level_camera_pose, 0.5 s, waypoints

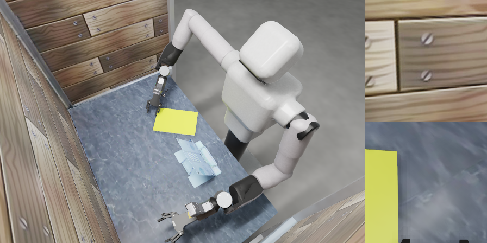R -186 1055 777, -31 64 -71, -95 -21 23, 43. L -71 938 119, -89 27 -37, -39 -2 92, 70. Camera 1075, 0 83 56, 100 0 0
R453764444469564429405479523043 L482735280411527463461498592070

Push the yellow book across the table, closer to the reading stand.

R461764445468564430405479525044
